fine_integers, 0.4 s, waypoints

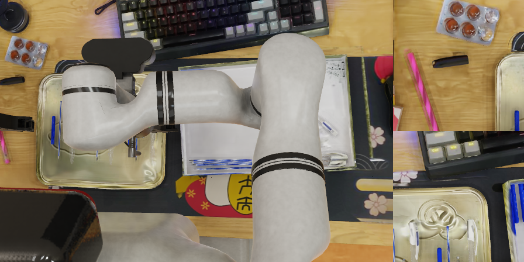R 215 -17 63, 0 0 -100, -2 -100 0, 13. L 220 240 63, 0 0 -100, -3 -100 0, 15. Camera 145 -202 862, 8 15 -99, 0 -99 -15
21452,-1718,6333,31398,-316,-1,1317,21971,23958,6250,-31386,396,40,1462

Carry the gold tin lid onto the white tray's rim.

21541,-1741,1492,31390,-369,-34,1400,22001,23946,1413,-31409,378,44,1500
